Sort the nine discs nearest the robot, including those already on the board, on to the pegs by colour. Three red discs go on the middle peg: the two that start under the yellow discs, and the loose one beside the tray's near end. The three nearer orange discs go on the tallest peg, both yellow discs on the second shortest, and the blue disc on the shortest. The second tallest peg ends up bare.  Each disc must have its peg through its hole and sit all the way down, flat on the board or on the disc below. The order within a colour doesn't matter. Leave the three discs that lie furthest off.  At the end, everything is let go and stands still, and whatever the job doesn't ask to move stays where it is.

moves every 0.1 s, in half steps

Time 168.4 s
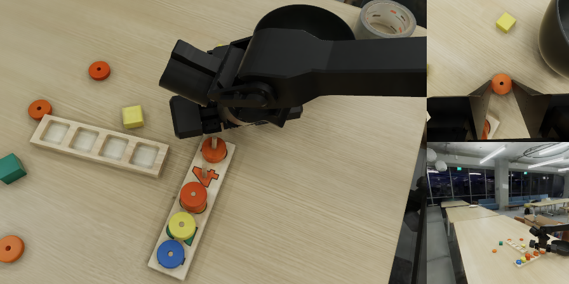C563 R507637331492589544598498520034

R500500500500500500489
R502502501500500500489
R500500500500500500489
R500500500500500500494
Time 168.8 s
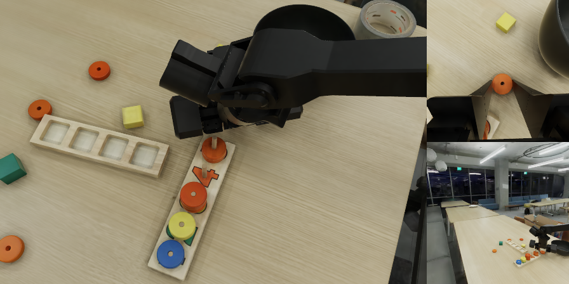C563 R507637331492589544598499520032

R498500499500500500494
R500500500500502500494
R500500500500500500505
hold
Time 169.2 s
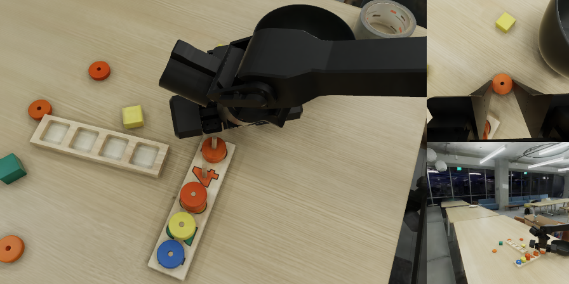C563 R507637331492589544598499520032

hold
R500488500
R502474501
R500468500
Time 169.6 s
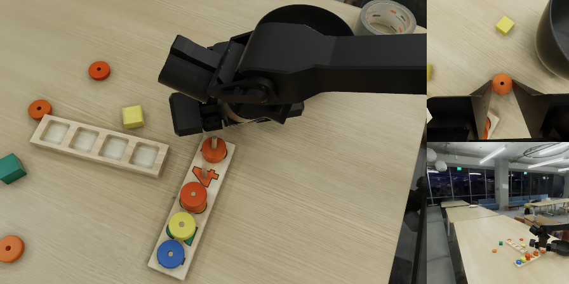C563 R507634331492589544598498520033

R498466499
R498464495
R499460493
R497462486500498500500
